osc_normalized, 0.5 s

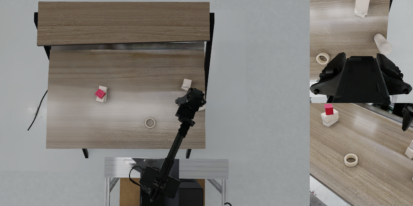R 289 -124 153, 0 0 -100, -4 -100 0, 55. Camera 214 -6 1150, 7 0 -100, 1 -100 0

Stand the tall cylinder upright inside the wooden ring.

[0.004, -0.007, -0.052, -0.006, 0.001, -0.048, -1.00]
